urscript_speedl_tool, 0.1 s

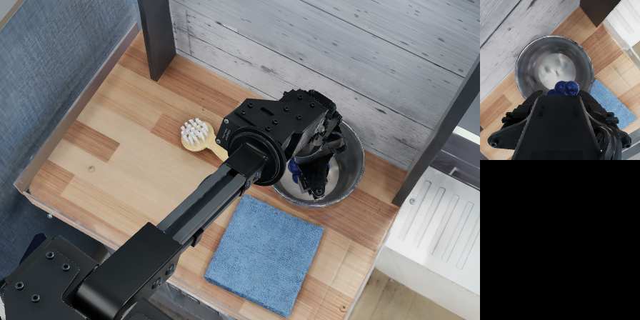R 65 685 276, 8 99 14, 32 11 -94, 40. Camera 770, 0 93 38, 100 0 0

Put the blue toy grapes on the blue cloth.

speedl(in_tool([-0.084, 0.089, -0.018, -0.08, 0.07, 0.39]), a=5)
rq_move(255)
